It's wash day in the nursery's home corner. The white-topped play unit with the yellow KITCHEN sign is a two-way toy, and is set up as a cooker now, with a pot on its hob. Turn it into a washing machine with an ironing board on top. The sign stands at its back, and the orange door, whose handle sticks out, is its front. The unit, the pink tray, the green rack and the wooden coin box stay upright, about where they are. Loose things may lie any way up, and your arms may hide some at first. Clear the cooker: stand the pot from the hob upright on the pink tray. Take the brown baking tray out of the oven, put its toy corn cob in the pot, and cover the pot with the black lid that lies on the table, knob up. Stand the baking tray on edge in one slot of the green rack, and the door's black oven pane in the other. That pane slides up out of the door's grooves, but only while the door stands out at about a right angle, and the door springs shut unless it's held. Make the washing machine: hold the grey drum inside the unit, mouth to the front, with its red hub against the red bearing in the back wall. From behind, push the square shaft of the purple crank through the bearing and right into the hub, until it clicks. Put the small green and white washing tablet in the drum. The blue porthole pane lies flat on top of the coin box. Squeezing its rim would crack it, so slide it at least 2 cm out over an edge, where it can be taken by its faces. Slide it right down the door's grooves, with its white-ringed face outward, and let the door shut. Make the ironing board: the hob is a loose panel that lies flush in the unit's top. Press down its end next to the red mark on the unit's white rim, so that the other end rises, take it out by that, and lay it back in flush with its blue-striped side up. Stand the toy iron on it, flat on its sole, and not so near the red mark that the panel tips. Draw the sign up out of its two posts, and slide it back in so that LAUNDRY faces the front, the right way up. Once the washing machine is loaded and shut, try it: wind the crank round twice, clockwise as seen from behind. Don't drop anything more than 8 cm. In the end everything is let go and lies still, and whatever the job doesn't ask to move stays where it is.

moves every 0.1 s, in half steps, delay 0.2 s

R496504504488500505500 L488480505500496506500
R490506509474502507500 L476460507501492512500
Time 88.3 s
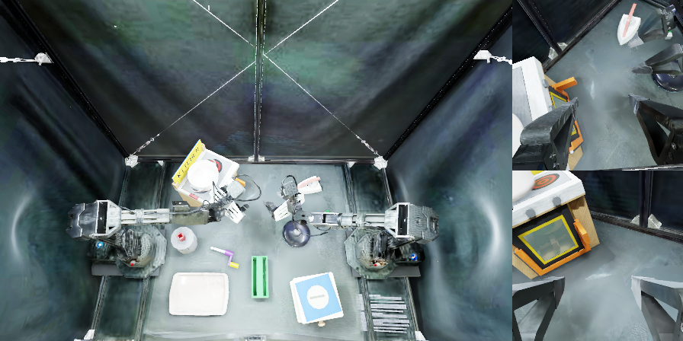C564 R515773352439554558423477441067 L489761348551566554568507427067

R485512525457506516500 L455424516491484522491
R480508541445510525500 L439392521484480531491
R472508542438506535495 L425390524470482538485
R466506536438502543495 L419400526458484538490
R464502532443502551494 L423422524450492537487
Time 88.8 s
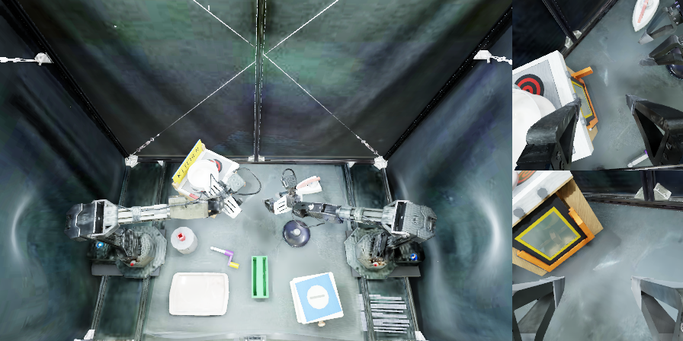C564 R513778355434564539426451455066 L478749350530580552570519431055

R462498536445508557500 L431440522444500537491
R462496542449512561495 L439456517442510531494
R464498542457512562500 L441464515441514525500
R464498544468516568500 L457486512453512516500
R466500546474522569500 L470504508466508510500
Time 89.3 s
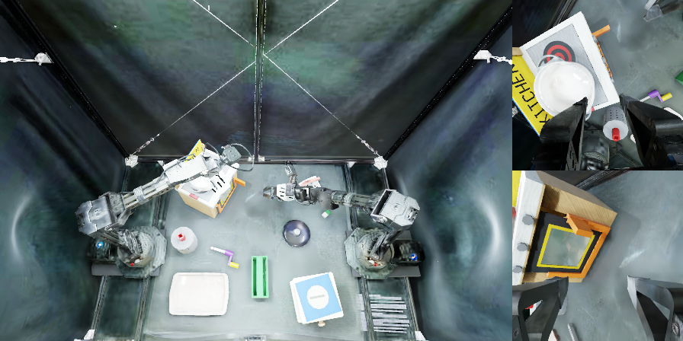C564 R506782361413546518451414487058 L463738355504599514561509422041

R468500544483522559500 L488522503482504503500
R466498542493520548500 L496532500492502500500
R456490536502512530500 L498524500
R447486525505506516500 L498512500
R461482514507502510500
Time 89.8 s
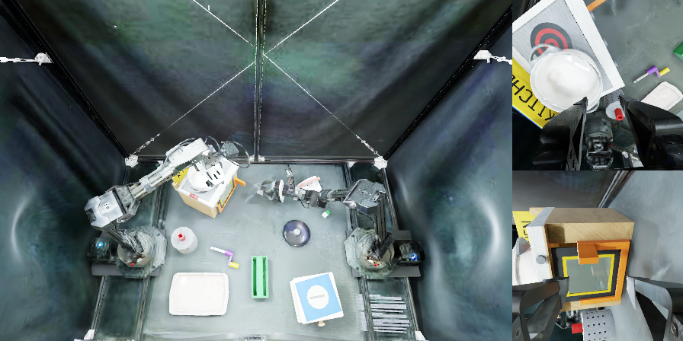C564 R499786369405515526486401506058 L459743356499600500558500419041

R478480507506500506500
R490478507506500506500 L496496500
R494478508506500506500 L498496500
R494478506506500506500 L496496502
R494478506506500506500 L496496502
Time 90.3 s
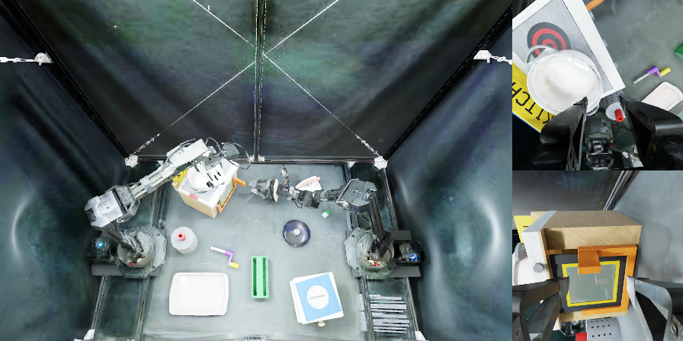C564 R495786370405514527487401505058 L459743356499600499558500419041

R494478506506500504500 L496496502
R494478506506500506500 L498496500
R494478506506500506500 L498496500
R494478506506500506500 L498496500
R494478504506500506500 L498496500
R494478506506500506500 L498496500
R494478506506500504500 L498496500
R494478506506500504500 L498496500
R494478506506500504500 L498496500
R494476506506500506500
R494474506506500506500
R494476506506500506500
R494476506506500506500
R494476506506500506500
R494476506506500506500
R494476506506500506500
R496480506504500504500
R498482506
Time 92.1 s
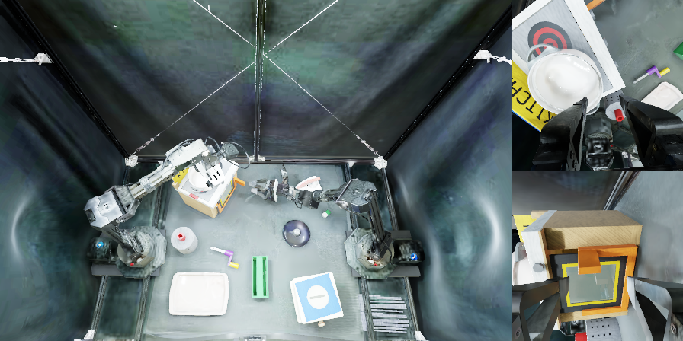C564 R495786370404513527488401504058 L459743356499600499558500419041

R498484504
R498484504
R498484502
R500484504 L498516502
R498484506 L496534500502498500500
R498484504 L496544502
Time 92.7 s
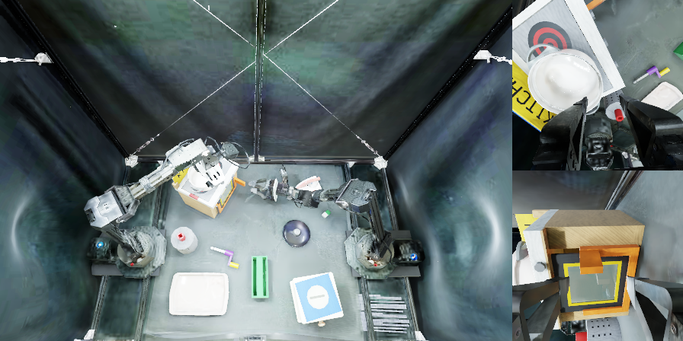C564 R494786370404513526488401504058 L459743356499600499558500419041

R498484506 L498544502
R498482504 L498534502
R500484504 L498526500
R500486504 L500522500
R500484504 L500522500
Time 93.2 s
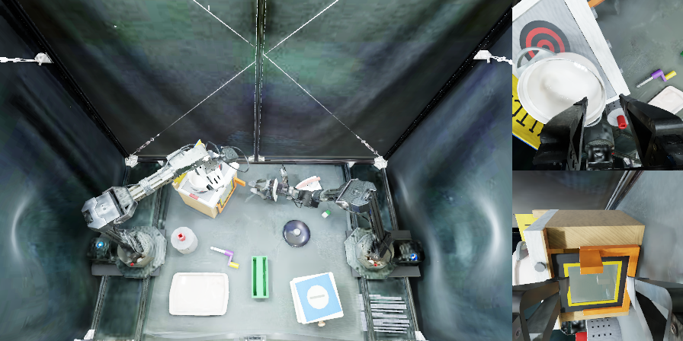C564 R494786370404513526488401504058 L458751356499600500559500419041

R498484506 L500522500
R498482504 L500522500
R498486502 L500520500
R498486502 L500518500
R500486504 L500510500
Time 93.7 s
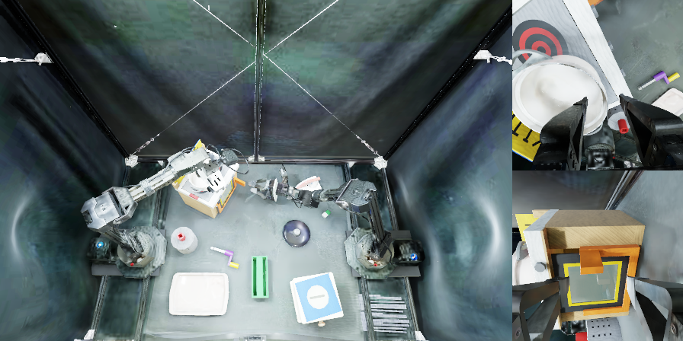C564 R494786370404513526488401504058 L458755356499600500559500419041

R500486504 L500506500
R500486504 L500504500
R498486502
R498486502 L500504500500500500460
R498488502 L498504500500500500460
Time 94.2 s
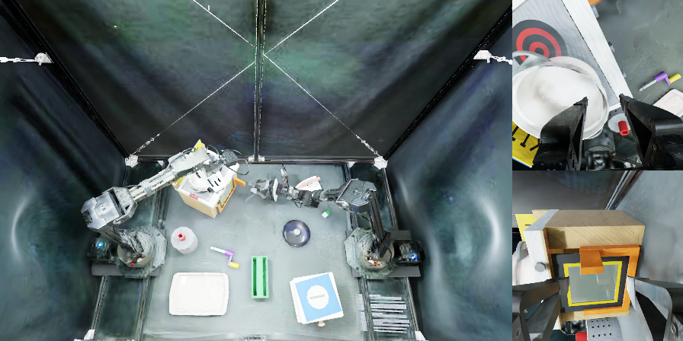C564 R494785370404513526488401504058 L458756356499600500559500419041

R498488502 L500504500500500500474
R498488502 L500504500500500500493
R498490502 L502506500
R500494504 L502508500
L502508500
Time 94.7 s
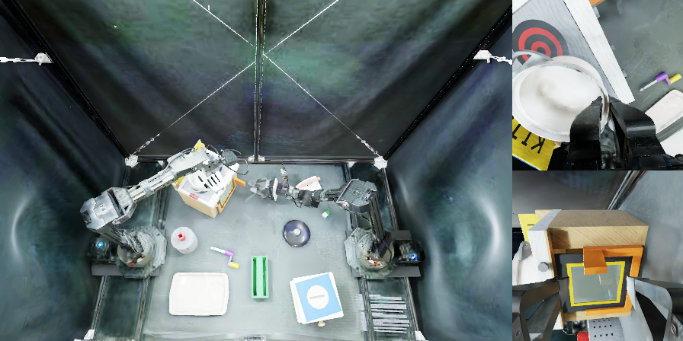C564 R494784370404512526489401503058 L458755356500600501559501419003

L502508498
L502508498
L502508498
L502508498
L502508498
L502508500
L500508500
L500508500
L500508500
R486502505 L500508500
R471502512 L500508500
R462508510 L500508500
R464520506 L500508500
R472524497 L500508500
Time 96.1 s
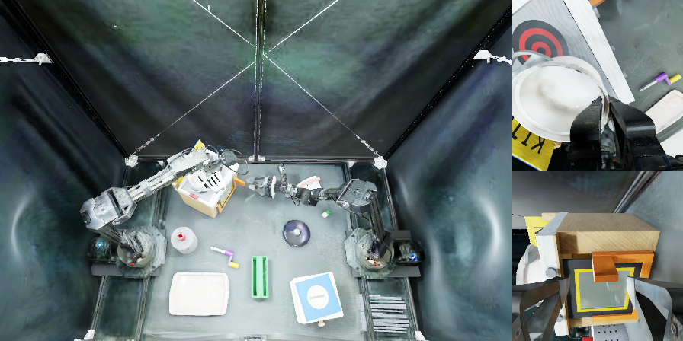C564 R491781374404510528490400502058 L458755356500600501559501419003

R476522495 L500508500
R478522495 L500508500
R478520495 L500508500
R482522495 L500508500
R480522495 L500508500
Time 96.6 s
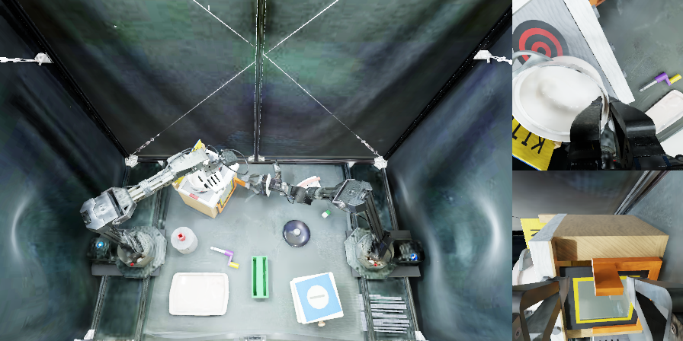C564 R486782375404510528490400502058 L458755356500600501559501419003

R480522495 L502506500
R484520493 L500508500
R490518493 L500508500
R493520490 L500508500
R495520490 L500508500
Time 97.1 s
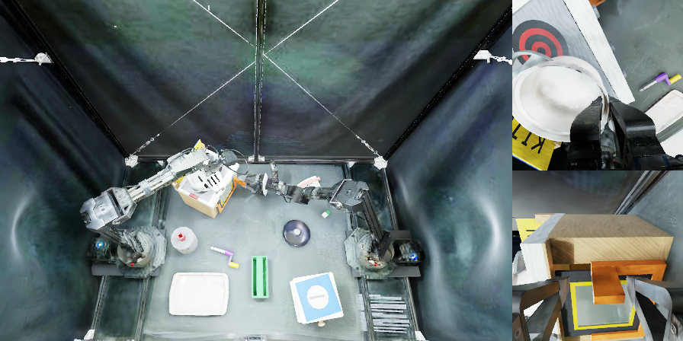C564 R483782376404510528490400502058 L458755356500600501559501419003

R495520490 L500508500
R495520490 L500508500
R495518490 L500508500
R495518490 L500508500
R495512490 L500508500
R498512492 L500508500
R498512492 L500508500
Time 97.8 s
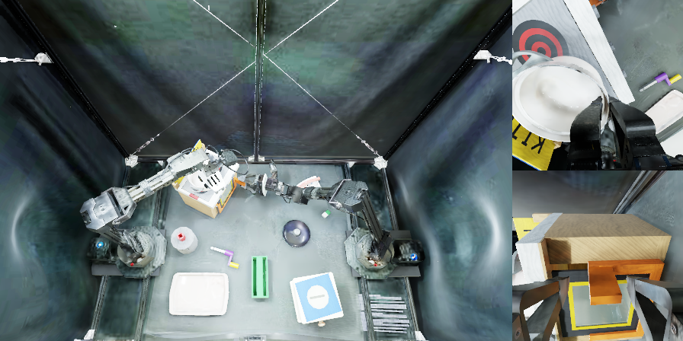C564 R483783375404511527490401503058 L458755356500600501559501419003

R498510494 L500508500
R498512494 L500508500
R498512494 L500508500
R498512494 L500508500
R498512494 L500508500
R498508494 L500508500
R498506496 L500508500
L500508500
L500508500
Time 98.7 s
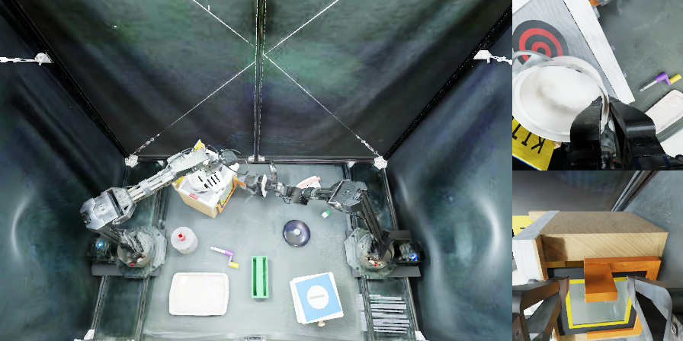C564 R483785374404511527489401503058 L458755356500600501559501419003

L502506500
R502500500500502500495 L500508500
R502500500500502500495 L500508498
R500500498500500500494 L500508500
R500502498500500500494 L502506500
R502500500502500500494 L500506500
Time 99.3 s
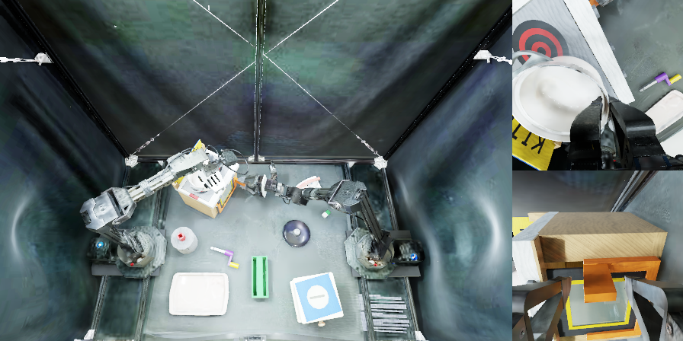C564 R482785375405511527489401504052 L458755356500600501559501419003

R502502500502500500494 L500506498
R502502500502500500494 L500506500
R502500498502500500494 L500506500
R500502498502500500494 L500506498
R500502498502498500494 L500506498
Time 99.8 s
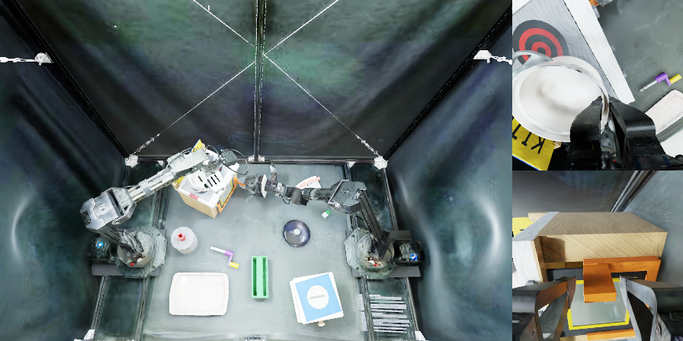C564 R483785375405511528490401504042 L458755356500600501559501419003

R500502498502498500494 L500508500
R500498498502498500494 L500506498
R502498500502500500494 L500506500
R502498500502500500494 L500506500
R502498500502500500494 L500506500
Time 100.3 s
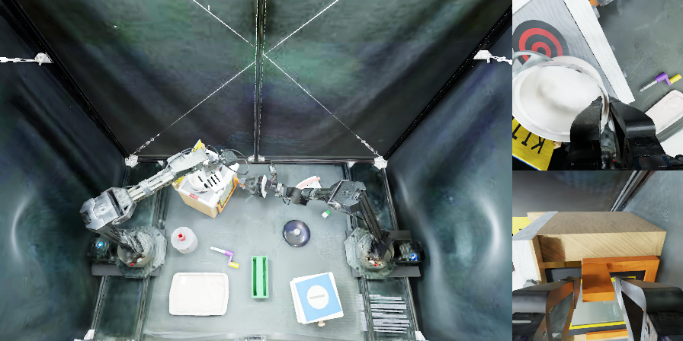C564 R482785375404511527490401504032 L458755356500600501559501419003

R502500500502500498494 L500506500
R502500500502500498494 L500506500
R502500500502500498495 L500506500
R502500500502500498495 L500506500
R502500500502500498507 L500506500
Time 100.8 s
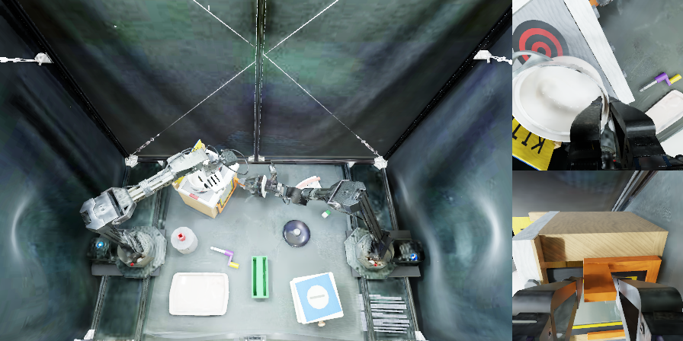C564 R482785375404510527490401504029 L458755356500600501559501419003

L500508500
L500506498
L500506498
L500506500
L500506500
L500506500
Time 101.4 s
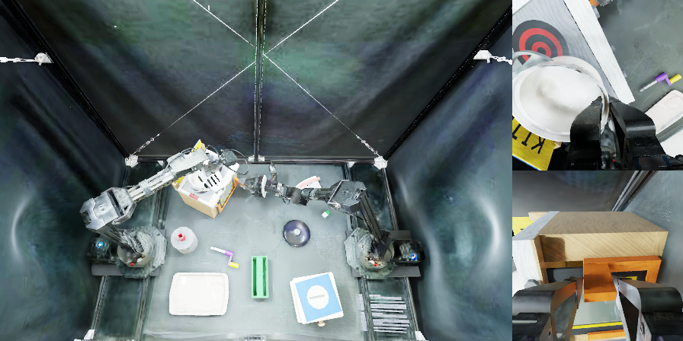C564 R482785375404511527490401504029 L458755356500600501559501419003

L500506500
R509500489 L500478500
R519500479 L502450500
R530502470 L501430488500502502499
R534502462500502500500 L503424476500508500499
R536502452 L498438430500520500499
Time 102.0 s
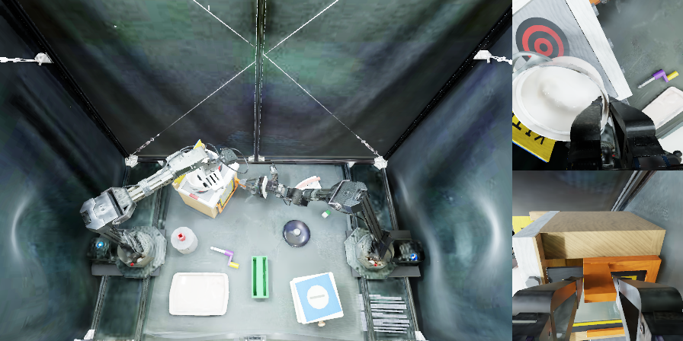C564 R485785373405511528490401503029 L457749355499600500559501419002

R535500448 L498446388502534498499
R531500440 L497462360502542496499
R529502436 L492482354500544498499
R524500431500500500500 L488500354500544500499
R520502429 L486510357500542502499
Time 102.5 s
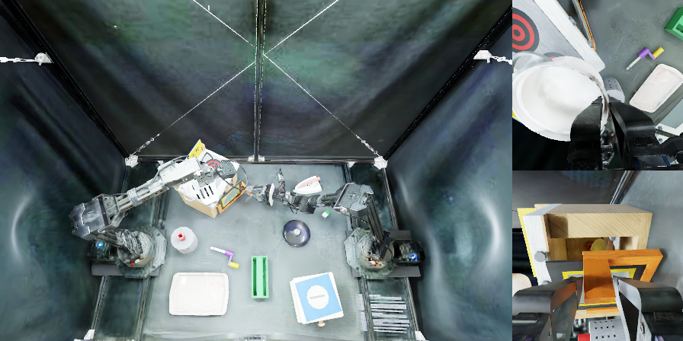C564 R492785364405511530490401504029 L456740334500600500539500408002

R514502427 L489526358500540500499
R510502423500498500500 L489536362500540500499
R506500422 L489548366500540500499
R502502420500498500500 L489556368500538500499
R498502420 L489566372502538500499
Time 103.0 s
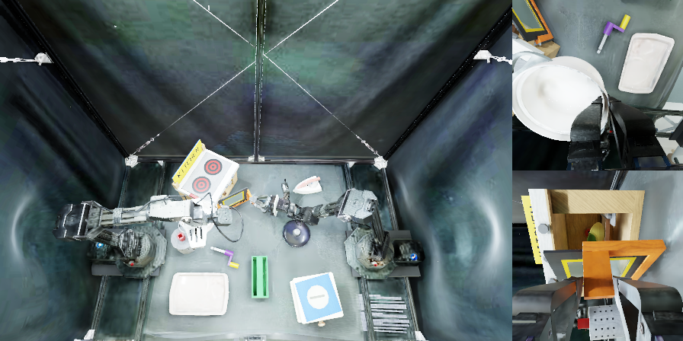C564 R495785352406511533490401504029 L453745304501600500509500400002

R494500420 L489574374502536500499
R488502421500498500500 L488580380502536502499
R484502421 L490588384502534502499
R480500425 L490596390502532502499
R478502431 L490600390502532502499
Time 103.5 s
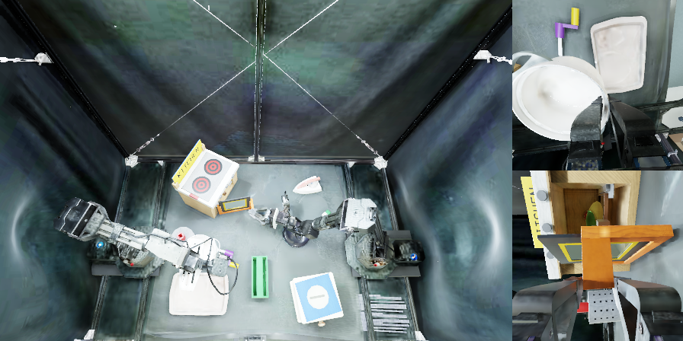C564 R493785338407511534490401504028 L451760277502600500482500402002

R473500445500502500507 L491606396502530502499
R500500500500500500500 L500500500500500500499
R500500500 L500500500500500500499
R505500512500502500507 L504498506
R504500504 L503510484
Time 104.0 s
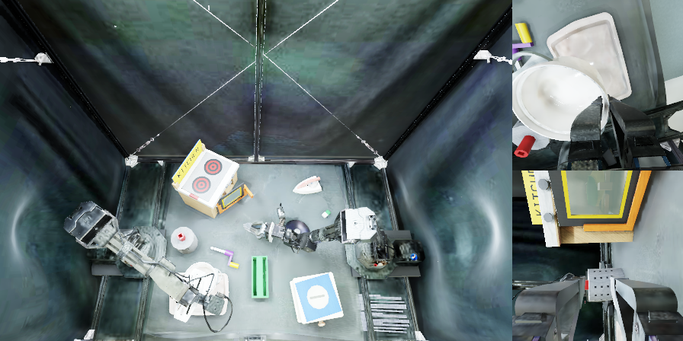C564 R490784328406511531490401504024 L449771266501600500471500404002

L499506490
L498506494
L498506494
L498506494
L500504496
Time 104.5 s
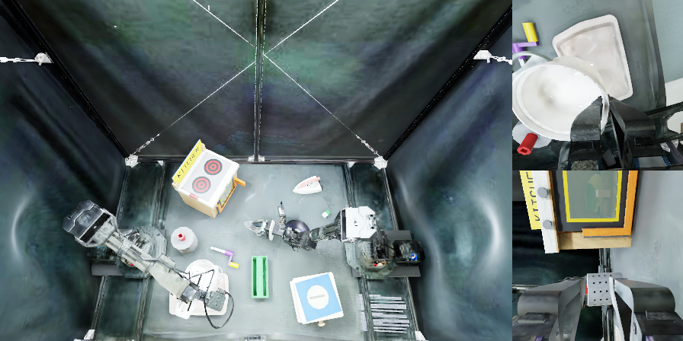C564 R490784329406512532489401504022 L450772264502600499469500405002

L500502498
hold
hold
hold
hold
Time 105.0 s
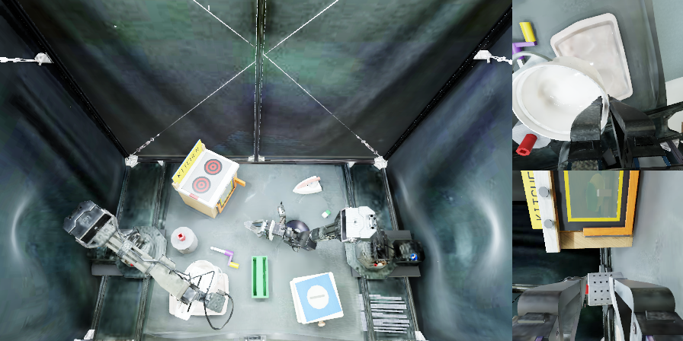C564 R490784329406511532490401504022 L450772264502600500468500405002

hold
R501498510490508501500 L499520486502504500499
R501494524478516499500 L499540472504508500499
R500488540460526498514 L495572450506516500499
R499480554446534499500 L493598440508520500499
R497478560440540499500 L492590458506514500499
R495476564440542499494 L493568480504506500499
R498478570438542499500 L496538498
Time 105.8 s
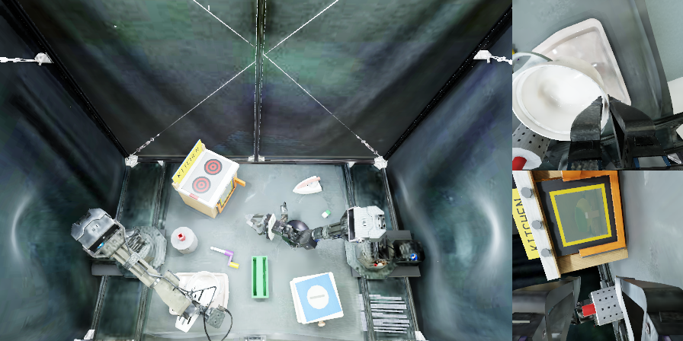C564 R491783336414525545490406533035 L449787254502600503458504410002

R498476572438542501500 L498518504
R498474568442540501504 L498506504
R497476562444538501505 L498504504
R495478550450532503505 L496504504
R494476546454530504500 L498502504
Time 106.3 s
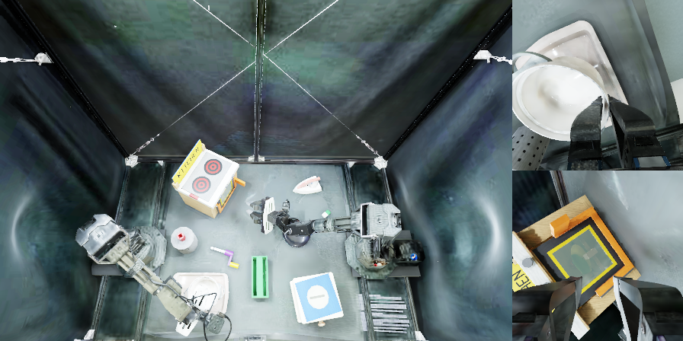C564 R492780349431549552503429570033 L449791253503600504457505410002

R494476544460528506500 L496502506
R492476542460528506500 L498502504
R492476542460530506505 L496502506
R492474544458530508505 L498502504
R493476550452534507500 L498502504
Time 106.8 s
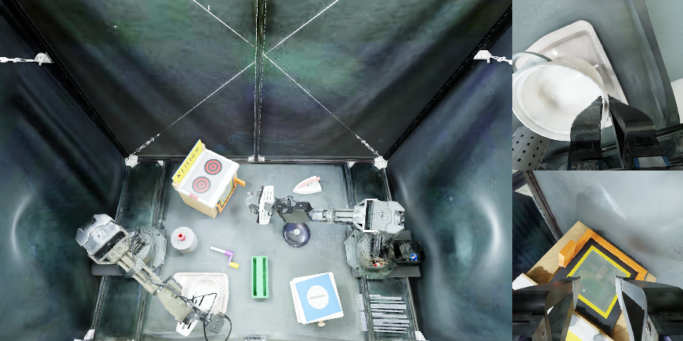C564 R493778357442565548516451586037 L449791253503600504458505410002

R495478558448538505500 L498502504
R493484562444542503500 L498502504
R491486563442542503500 L498502504
R483504553462528504500 L498502504
R474522541482516505500
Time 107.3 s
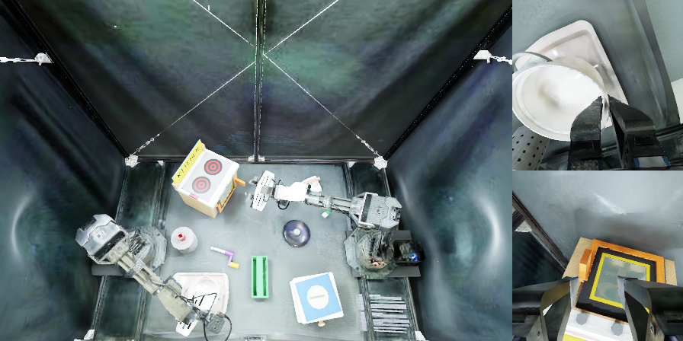C564 R494774366453582534539484591039 L449791253502600504458505410002

R477522525496506504500
R483510515
R487496515500504504500
R487494515500504506500
R489494515500504506500
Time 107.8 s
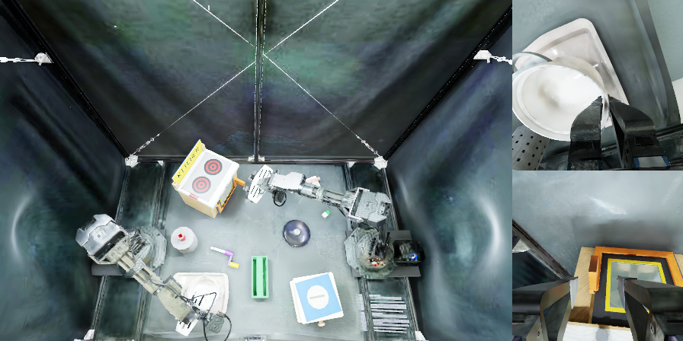C564 R492778370455584530544491590039 L449792253502600504458505409002

R491498513
R491498513
R491498513
R491498513
R491498513
R491498513
R491498513
R493494510
R494496508
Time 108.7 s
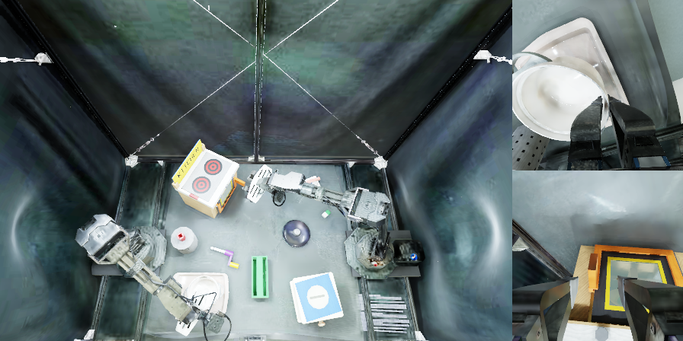C564 R491778370455584530544491590039 L449792253502600504458505409002

R498498508
R500500506
R500500508
R500500506
R500500506
R500500506
R502500508
R500500506
R502500506
R502500506
R502500506
R502500506 L498506502504500500499
R502500506 L496510504508502502499
R502500506 L496510502508502502499
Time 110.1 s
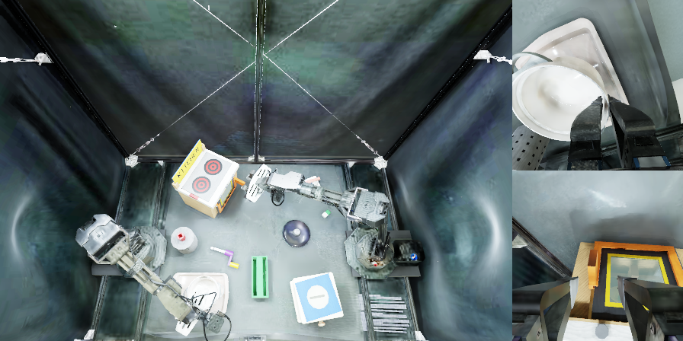C564 R491777370454583531544492589039 L449792254503600504458505409002

R502500506 L496516500506502502499
R502500506 L498520496
R502500506 L496520494
R502500506 L496522496
L494524496
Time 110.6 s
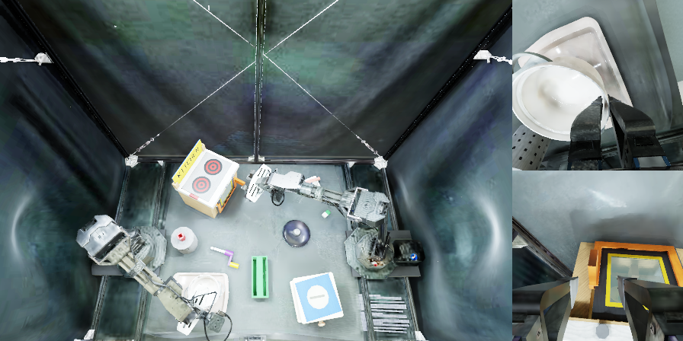C564 R491777371454583531544492589039 L449793255503600507459508409002

L494524496
L492524496
L494526496
L494526498
L494524496
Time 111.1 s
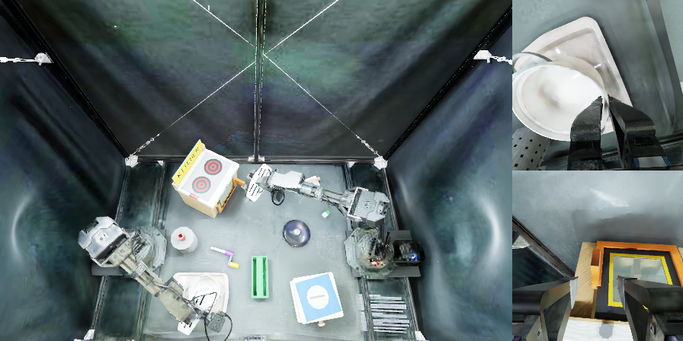C564 R491777371454583531545492589039 L449796254503600507459508409002

L494524498
L494524498
L494526498
L494526498
L494524496
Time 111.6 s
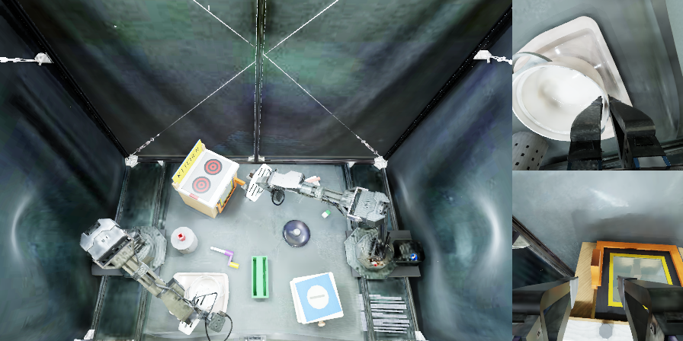C564 R491777371454583531545492589039 L449799254503600507459508409002

L500500500500500500499
L500500500
L498500500
hold
R492512504
R485524511
R479530513
R481528515
R487516513
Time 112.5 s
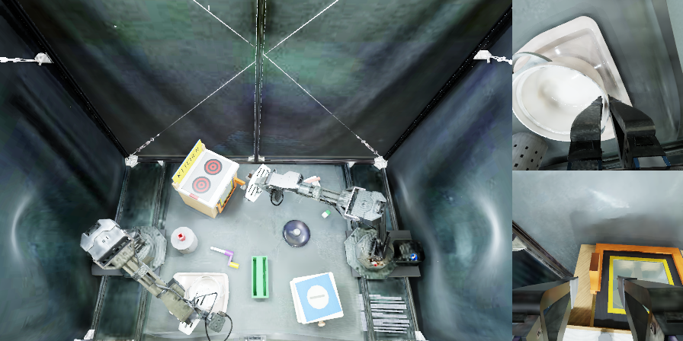C564 R489782372454584530545492589039 L449799254503600507459508409002

R491514513
R491510513
R491508513
R492506508
R493508510
